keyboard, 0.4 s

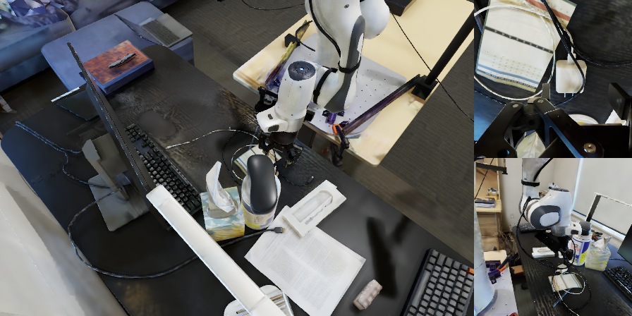R 125 868 525, -10 98 -18, 89 1 -46, 65. Camera 951, 0 85 53, 100 0 0

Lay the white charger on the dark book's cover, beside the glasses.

> f1 w1
